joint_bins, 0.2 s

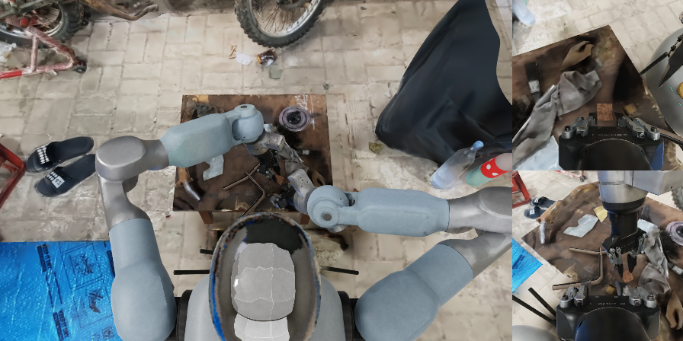R joints 23 35 -72 134 110 -29 49, 383 -32 121, 44 39 -81, 64 -77 -2, 44. L joints -27 -69 74 -77 -29 25 60, 468 -40 30, -14 -31 -94, -92 38 1, 27. Camera -37 1 1180, 42 2 -91, 1 -100 -2

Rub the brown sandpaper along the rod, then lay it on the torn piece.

125 144 120 114 124 135 128 107 126 157 120 99 116 163 111 41
